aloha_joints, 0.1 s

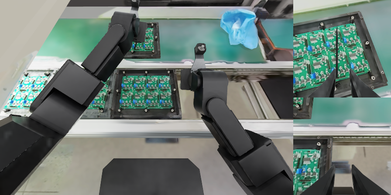R joints -13 13 33 -114 0 -35 81, 534 -133 40, 68 0 -73, -1 -100 -1, 29. L joints 45 -8 -39 77 24 23 -65, 730 66 82, 69 -15 -71, -22 -97 -2, 24. Torso joints 120. Base. Camera 220 24 431, 50 0 -86, 0 -100 0
[0.779, -0.146, -0.682, 1.345, 0.426, 0.396, -1.141, 0.24, -0.234, 0.229, 0.570, -1.995, 0.008, -0.618, 1.413, 0.29, 0.120, 0.000, 0.000, 0.000]

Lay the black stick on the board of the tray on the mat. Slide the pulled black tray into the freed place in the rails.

[0.778, -0.155, -0.682, 1.350, 0.423, 0.396, -1.141, 0.24, -0.234, 0.229, 0.570, -1.995, 0.008, -0.618, 1.413, 0.30, 0.120, 0.000, 0.000, -0.001]
